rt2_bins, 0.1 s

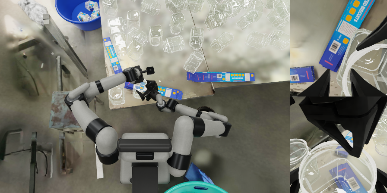R 390 21 225, 64 73 -26, 75 -66 -1, 88. L 442 36 238, 20 -20 -96, -96 -23 -15, 25. Camera -33 -3 1320, 31 0 -95, 0 -100 0

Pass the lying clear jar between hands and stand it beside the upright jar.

0 128 128 128 128 128 129 22 128 128 128 127 128 128 219
